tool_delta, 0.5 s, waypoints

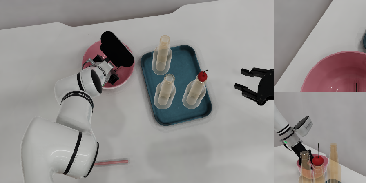R 259 839 306, -85 31 44, 46 0 89, 35. L -83 980 398, 8 87 48, 66 32 -68, 34. Camera 1033, 0 95 31, 100 0 0

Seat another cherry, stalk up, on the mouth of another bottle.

R500500500500500500499 L493506511500500501499
